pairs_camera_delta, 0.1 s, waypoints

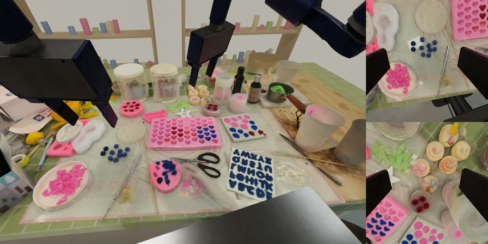R 67 -164 584, -13 59 80, 70 -52 49, 86. L -203 -7 356, 3 54 84, 100 5 -6, 86. Base. Head -16 42. Camera 385, -1 -74 -67

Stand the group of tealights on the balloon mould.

R: position x=-6 y=+31 z=+30 rotation rx=-5.5 ry=-2.6 rz=-6.0 | L: position x=+0 y=+0 z=+0 rotation rx=+0.2 ry=-0.3 rz=+0.0 | base forward=-1 left=+0 turn_left=+0.0 | head pan=+0.1 tilt=-0.1
